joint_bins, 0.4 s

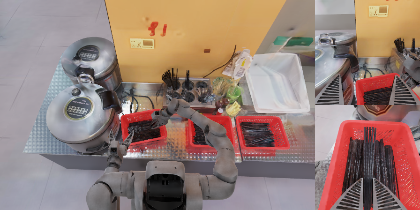R joints 6 -19 -80 -61 10 -13 58, 496 87 128, -10 50 -86, 96 26 4, 19. L joints 126 -17 -6 -164 6 17 -20, 341 258 380, 93 -1 -36, -1 -100 -2, 119. Camera -102 16 1478, 50 3 -86, 4 -100 -1

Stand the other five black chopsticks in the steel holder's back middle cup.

131 124 128 118 128 122 130 25 128 128 128 128 128 128 128 253
